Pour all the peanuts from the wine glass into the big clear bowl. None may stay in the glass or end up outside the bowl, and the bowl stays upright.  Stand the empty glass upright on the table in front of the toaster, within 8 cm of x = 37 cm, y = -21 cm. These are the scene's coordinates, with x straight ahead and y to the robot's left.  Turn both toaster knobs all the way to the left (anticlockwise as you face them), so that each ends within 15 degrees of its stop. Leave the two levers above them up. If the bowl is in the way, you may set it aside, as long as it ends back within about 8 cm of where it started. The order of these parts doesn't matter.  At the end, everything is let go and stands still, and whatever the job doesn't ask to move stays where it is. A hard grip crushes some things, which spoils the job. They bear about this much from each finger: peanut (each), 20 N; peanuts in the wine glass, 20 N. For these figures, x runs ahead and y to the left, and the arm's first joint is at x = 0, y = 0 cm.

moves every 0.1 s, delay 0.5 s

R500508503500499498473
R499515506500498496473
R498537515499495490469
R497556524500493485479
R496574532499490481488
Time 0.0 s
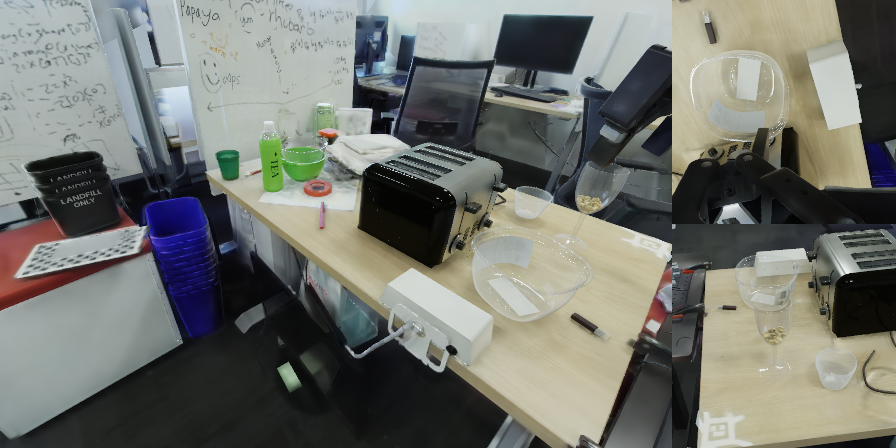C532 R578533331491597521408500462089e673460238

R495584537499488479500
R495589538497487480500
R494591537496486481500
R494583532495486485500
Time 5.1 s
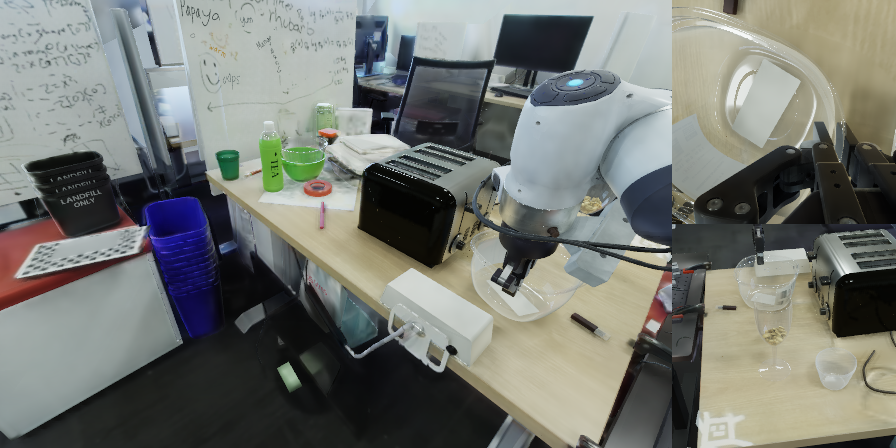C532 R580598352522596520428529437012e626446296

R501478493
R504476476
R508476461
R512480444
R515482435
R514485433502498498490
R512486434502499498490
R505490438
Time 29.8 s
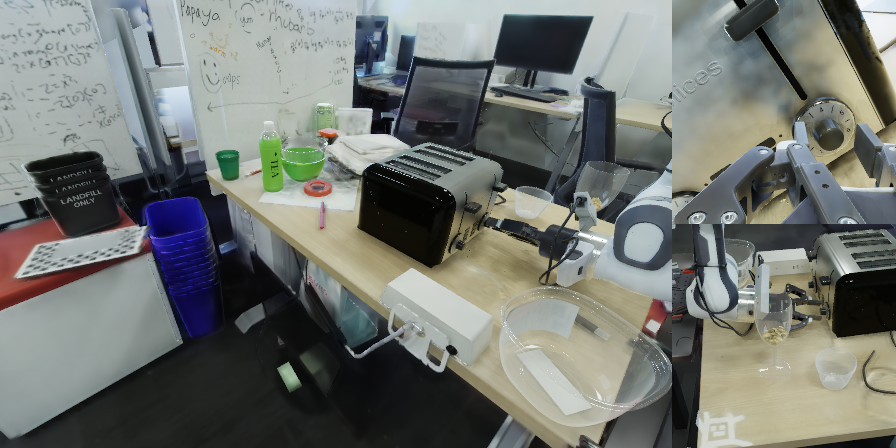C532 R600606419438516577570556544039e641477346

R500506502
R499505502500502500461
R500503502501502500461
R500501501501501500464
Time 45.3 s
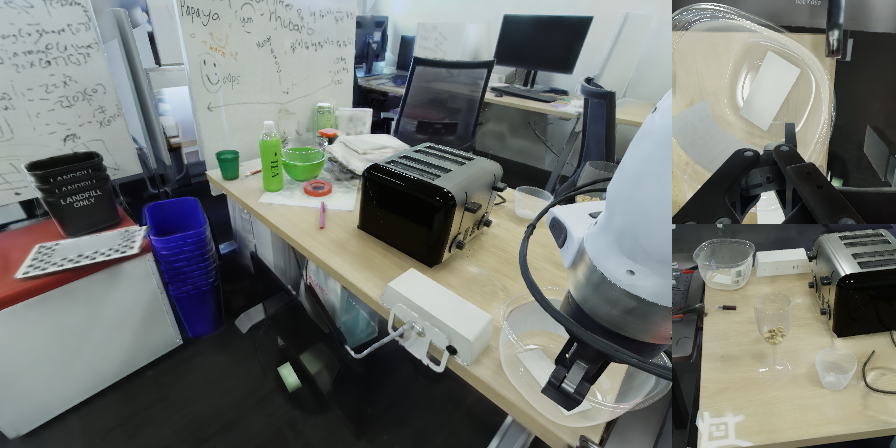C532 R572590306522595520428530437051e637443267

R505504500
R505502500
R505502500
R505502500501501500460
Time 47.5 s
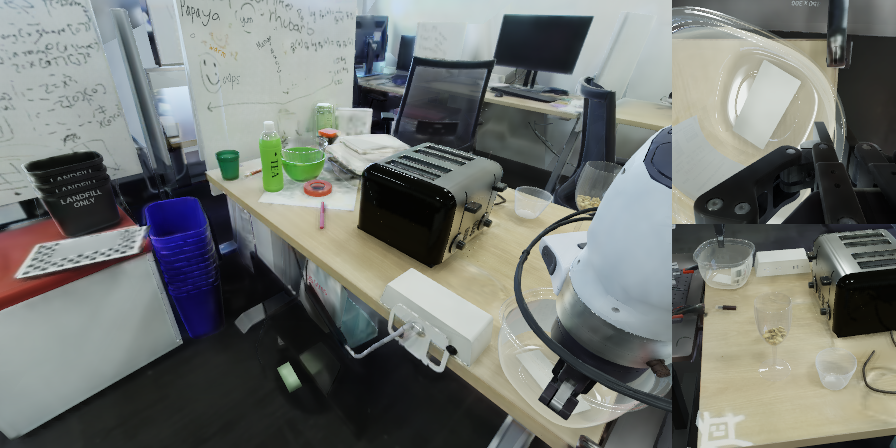C532 R574598307522596519427529438011e630443274

R525489552
R519494558
R511498562
R501502564
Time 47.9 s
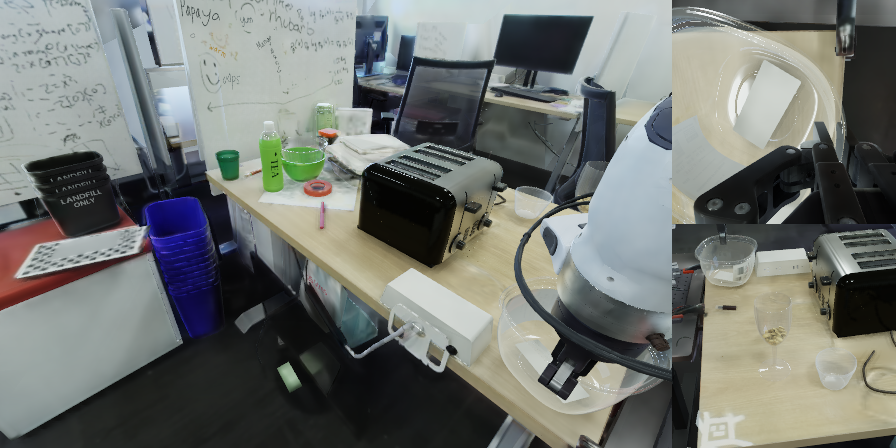C532 R575594311521596519426529439011e633443270

R491505564
R487511559497499500490
R485515555496499500490
R486522537496499500490
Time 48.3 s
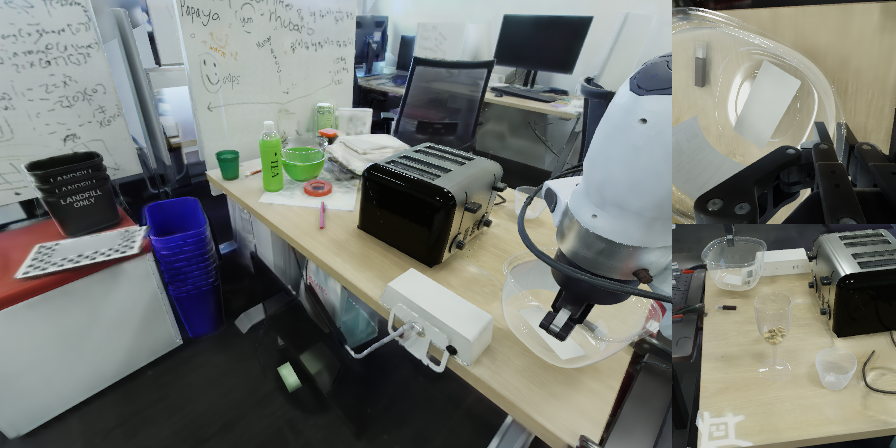C532 R582590326522595520426530439011e636443270

R488527521496499500490
R489527509497500500490
R491523503
R492516502
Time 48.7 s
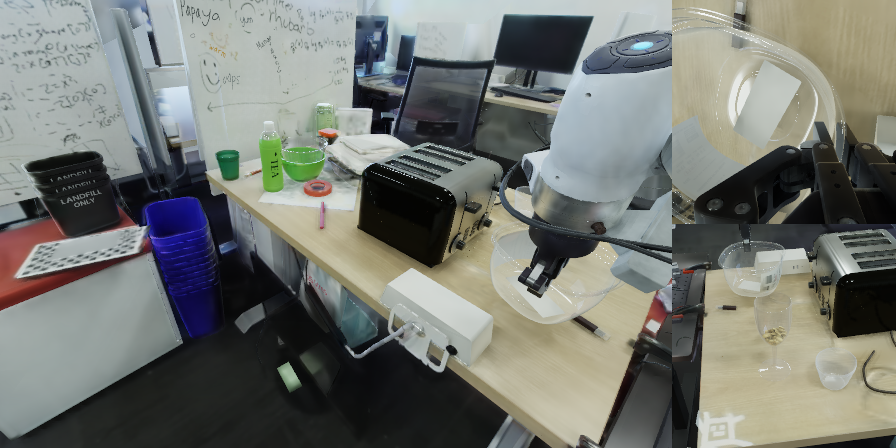C532 R583589344522595522427531440011e632443279

R493511504
R494507505
R494505505
R495504505
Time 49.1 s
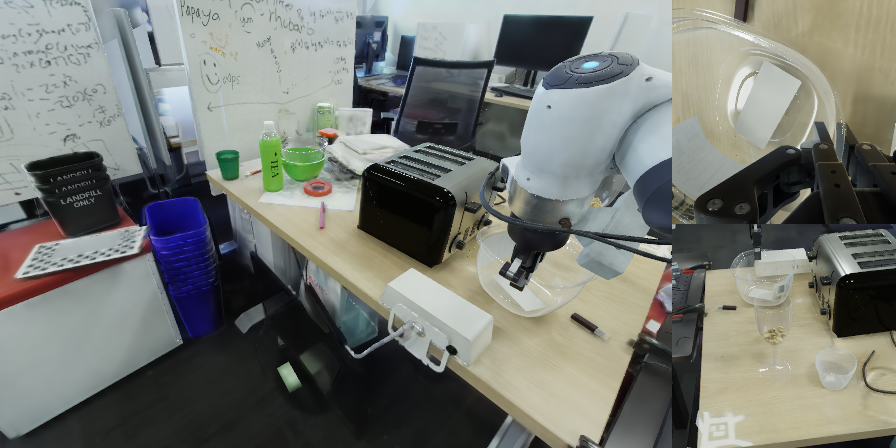C532 R582595351522595520428530438011e628444291

R495503504
R495503504
R495503504
R496503504
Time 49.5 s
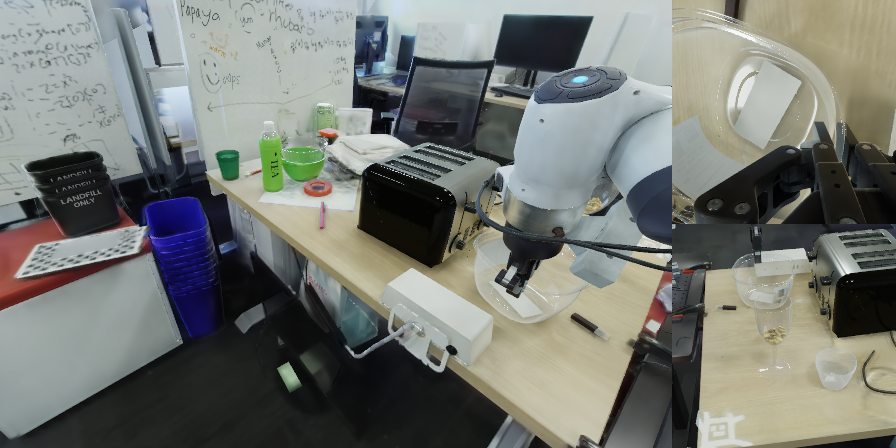C532 R581597350522596519428530437011e627445295

R497503502
R498502501
hold
hold
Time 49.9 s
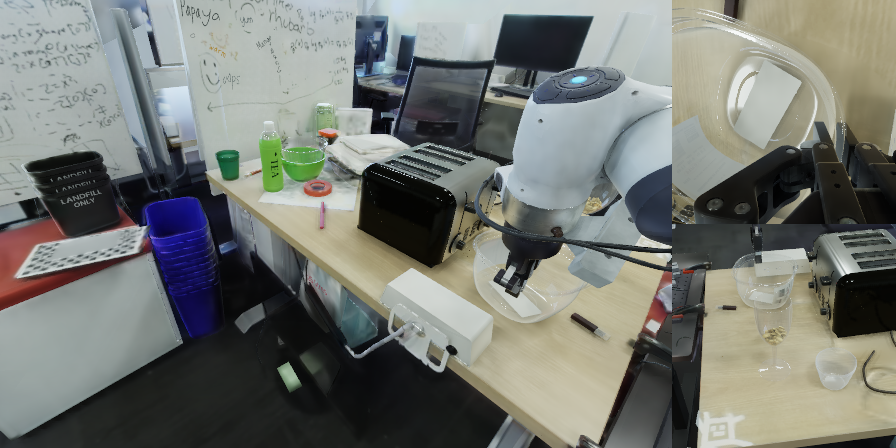C532 R581597351522596519428530438011e626445295

R500500498
R500500498
R500500498
R500500498
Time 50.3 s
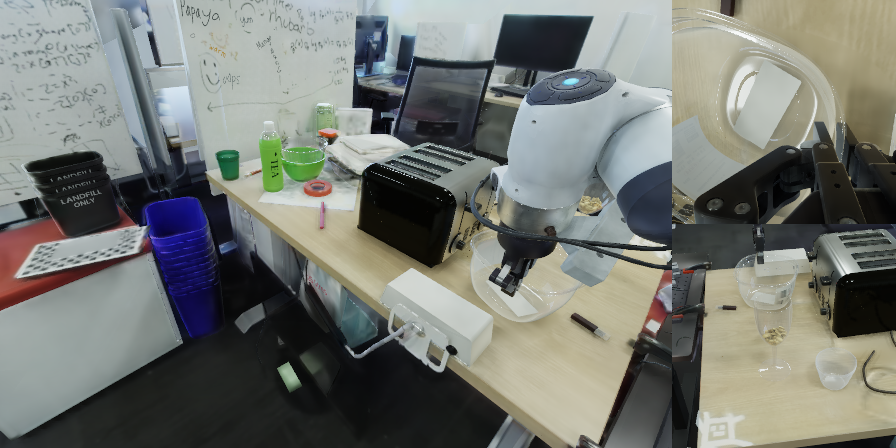C532 R580598352522596519427529438011e626446297

R501500498
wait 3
R502500499
hold
hold
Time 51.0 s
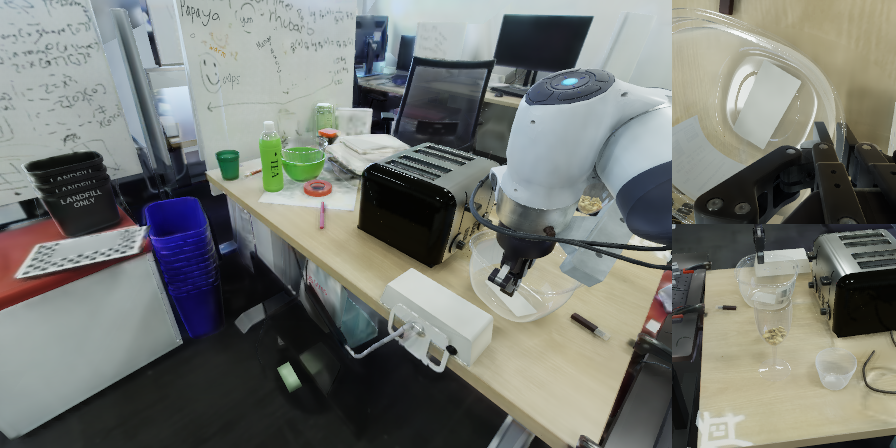C532 R579598352522596519427529438011e626446297

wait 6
R501500500500500500531
R501500500500500500531
R501500500500500500530
R499499500500500500521
R498499501500500500513
R498499501
R498499501
R498499501
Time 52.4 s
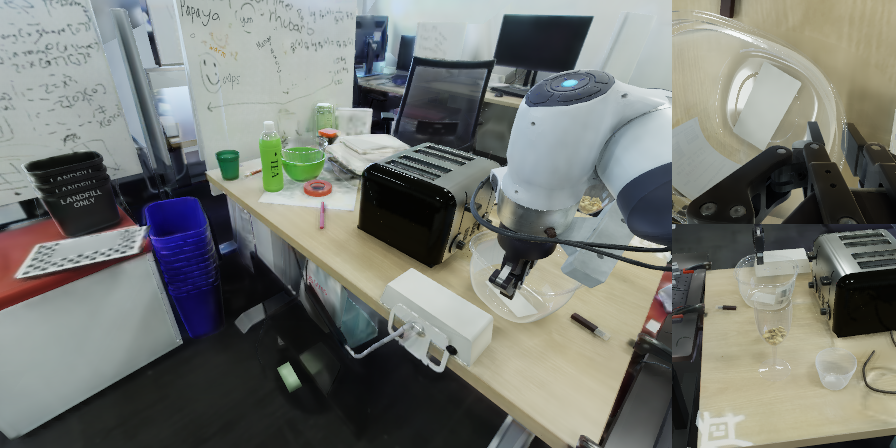C532 R580598351523596519427529438025e626446297

R498499501
R498499501
R498499501
R498499501
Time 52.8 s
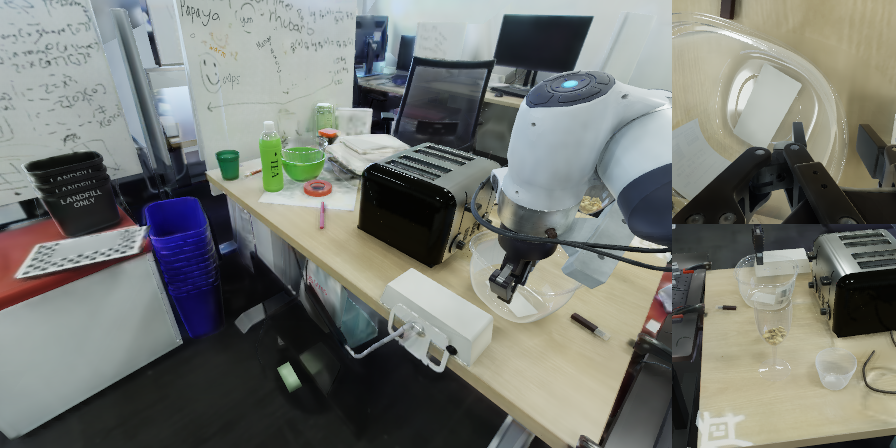C532 R580598351523596519427529438043e626446297

hold
R498495499
R498491498
R495478495
R493465494
R502452501503490494500
R512443510506481487500
R532448524507471478500
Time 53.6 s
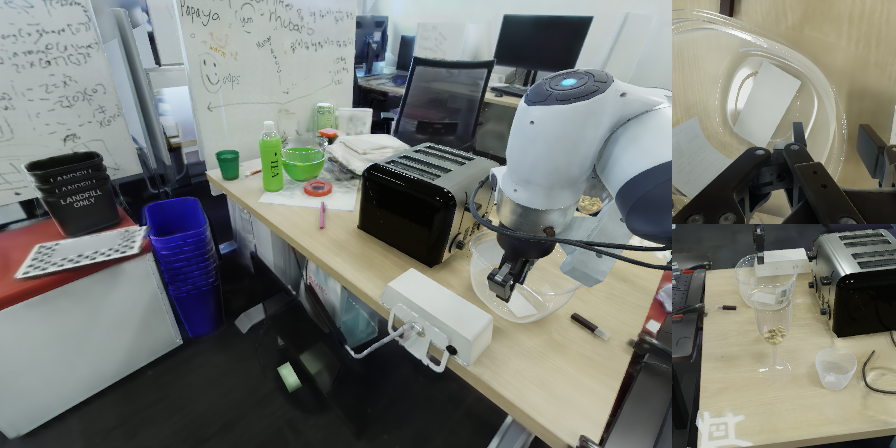C532 R579598352523596519427529439043e626446297

R546457535506465472500
R559473546504462467508
R567487552502461464508
R571498556499461462525
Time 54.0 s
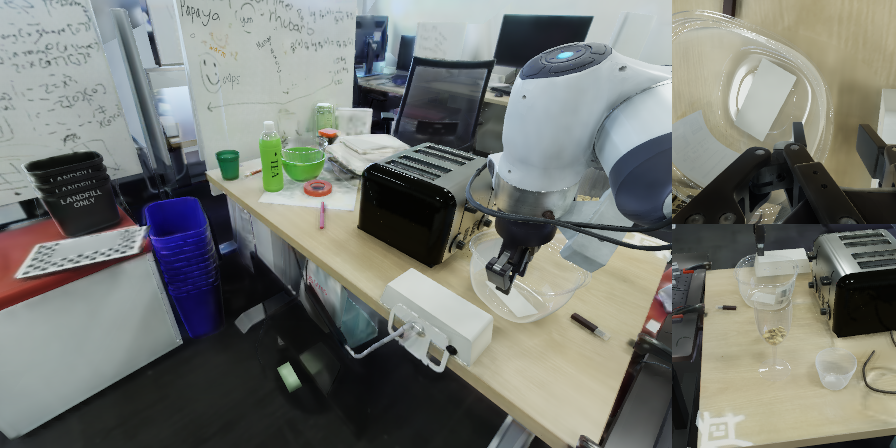C532 R578590351525595519429531437043e627444290

R573504555497462461519
R573508554494462461533
R571510553493463461525
R570510552492463460518
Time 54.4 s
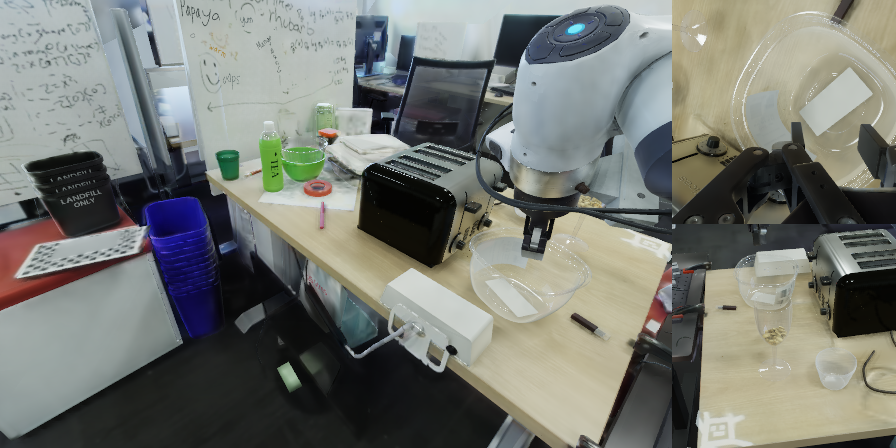C532 R589578360541584536464551422048e631443282

R569509550492464460510
R567509548491464460500
R567510547491465459500
R560510541491468463500
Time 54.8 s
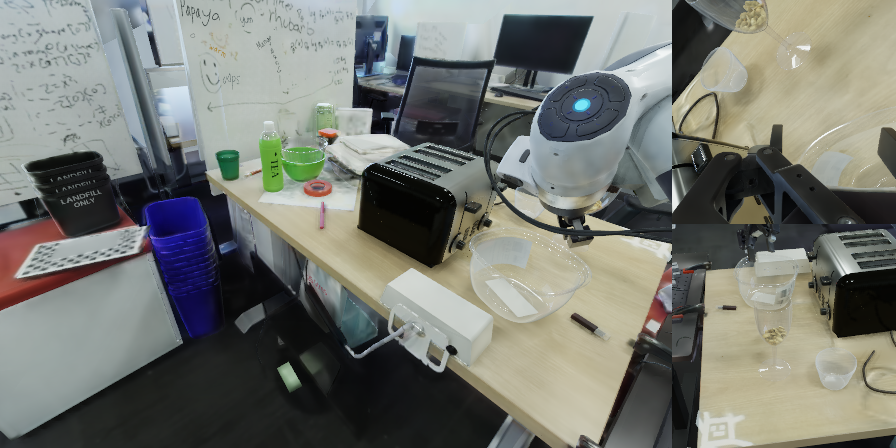C532 R610576378554564555517556419075e630444288

R554510534492472467500
R539510523493479475500
R527509514494484481500
R513508505496490489500
